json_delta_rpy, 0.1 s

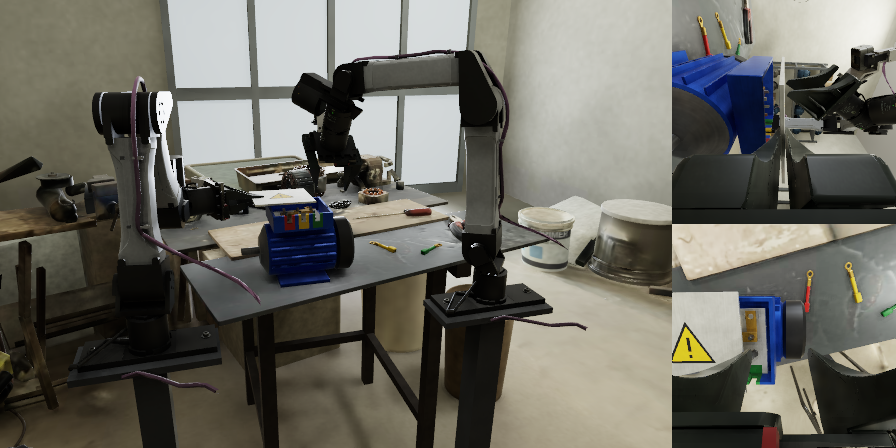R 279 -69 204, 55 1 -84, -2 -100 -2, 65. L 288 94 181, 29 -96 -2, 4 -1 100, 4. Camera -779 217 484, 91 -26 -32, -27 -96 0

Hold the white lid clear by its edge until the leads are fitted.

{"right": {"position": {"x": -0.1, "y": -0.2, "z": 2.1}, "rotation": {"roll": 0.1, "pitch": -0.3, "yaw": 0.7}, "grip": 0.71}, "left": {"position": {"x": 5.5, "y": 8.4, "z": -0.2}, "rotation": {"roll": 0.0, "pitch": 0.0, "yaw": 1.4}, "grip": 0.00}}
